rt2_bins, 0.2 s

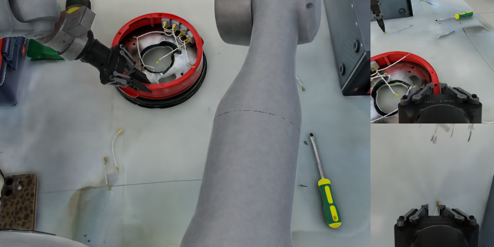R 639 -408 34, 5 0 -100, 23 -97 1, 20. L 489 -95 69, -14 -69 -71, -98 20 0, 14. Camera 9 -194 904, 42 2 -91, 1 -100 -2

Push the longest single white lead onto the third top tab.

0 128 126 126 128 128 129 208 128 128 128 128 128 128 255
